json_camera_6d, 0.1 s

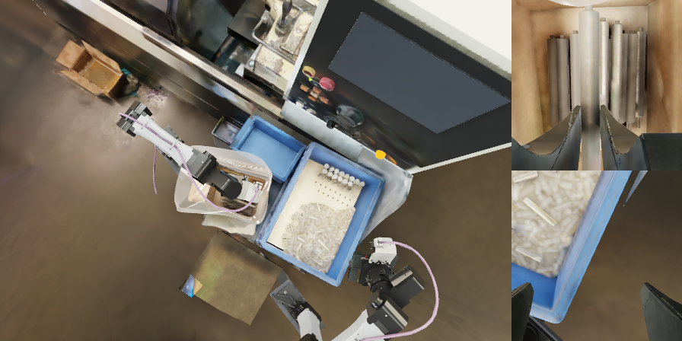R 334 287 985, 1 -41 91, 100 6 1, 74. L -53 73 1126, 58 33 75, -32 93 -16, 12. Camera 1299, 0 -14 -99
{"right": {"position": [0.334, 0.287, 0.985], "rotation": [0.062, -0.909, -0.413, 0.998, 0.062, 0.015], "gripper": 0.074}, "left": {"position": [-0.053, 0.073, 1.126], "rotation": [0.749, 0.142, -0.647, -0.319, 0.934, -0.164], "gripper": 0.012}}

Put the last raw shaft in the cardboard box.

{"right": {"position": [0.304, 0.265, 0.992], "rotation": [-0.132, -0.881, -0.455, 0.984, -0.172, 0.048], "gripper": 0.071}, "left": {"position": [-0.056, 0.073, 1.153], "rotation": [0.789, 0.168, -0.591, -0.302, 0.944, -0.134], "gripper": 0.040}}
